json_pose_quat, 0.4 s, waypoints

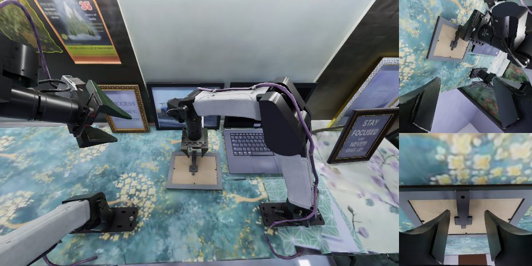R 228 13 41, 5 -4 -100, -4 -100 3, 52. L 180 217 271, 47 -51 -71, 34 -64 69, 80. Camera -72 11 555, 63 -3 -78, -3 -100 1
{"right": {"position": [0.228, 0.013, 0.041], "rotation": [0.017, 0.999, -0.017, 0.025], "gripper": 0.052}, "left": {"position": [0.180, 0.217, 0.271], "rotation": [0.337, 0.890, 0.257, 0.170], "gripper": 0.080}}

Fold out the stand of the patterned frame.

{"right": {"position": [0.226, 0.011, 0.022], "rotation": [0.020, 0.999, -0.018, 0.022], "gripper": 0.053}, "left": {"position": [0.180, 0.217, 0.272], "rotation": [0.338, 0.889, 0.257, 0.169]}}
